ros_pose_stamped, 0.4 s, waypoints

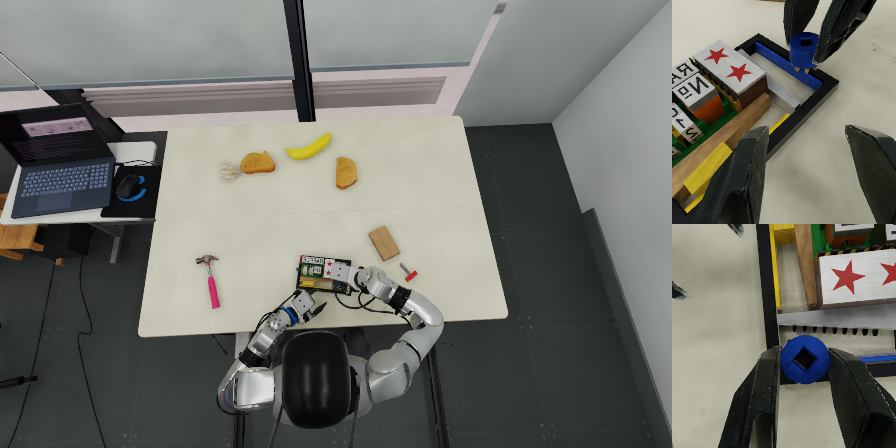R 256 -67 58, 10 50 -86, 96 -28 -5, 26. L 216 6 60, 48 -74 -47, -84 -54 0, 44. Camera 68 -35 1104, 35 -2 -94, -7 -100 0
right_pose: {position: {x: 0.2559, y: -0.0666, z: 0.0579}, orientation: {x: -0.774, y: -0.574, z: -0.197, w: 0.179}}
right_gripper: {position: 0.0257}
left_pose: {position: {x: 0.2156, y: 0.0064, z: 0.0596}, orientation: {x: 0.752, y: -0.410, z: 0.452, w: 0.248}}
left_gripper: {position: 0.0443}

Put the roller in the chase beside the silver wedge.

right_pose: {position: {x: 0.2554, y: -0.0584, z: 0.0495}, orientation: {x: -0.768, y: -0.581, z: -0.200, w: 0.178}}
right_gripper: {position: 0.0142}
left_pose: {position: {x: 0.2140, y: 0.0060, z: 0.0584}, orientation: {x: 0.753, y: -0.410, z: 0.451, w: 0.248}}
left_gripper: {position: 0.0452}
